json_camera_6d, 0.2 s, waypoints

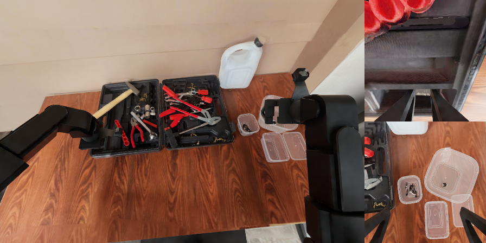R 302 -29 500, 3 -2 100, 100 -1 -3, 99. L -318 88 638, -4 49 87, 10 87 -49, 21. Base. Camera 617, -4 -49 -87
{"right": {"position": [0.302, -0.029, 0.500], "rotation": [-0.012, -1.000, -0.021, 1.000, -0.012, -0.028], "gripper": 0.099}, "left": {"position": [-0.318, 0.088, 0.638], "rotation": [0.994, -0.067, 0.088, 0.102, 0.866, -0.489], "gripper": 0.021}, "base": [0.000, 0.000, 0.000]}

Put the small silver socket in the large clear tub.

{"right": {"position": [0.300, -0.029, 0.500], "rotation": [-0.012, -1.000, -0.021, 1.000, -0.011, -0.019], "gripper": 0.099}, "left": {"position": [-0.318, 0.087, 0.636], "rotation": [0.994, -0.068, 0.089, 0.103, 0.867, -0.488], "gripper": 0.000}, "base": [0.000, 0.000, 0.000]}
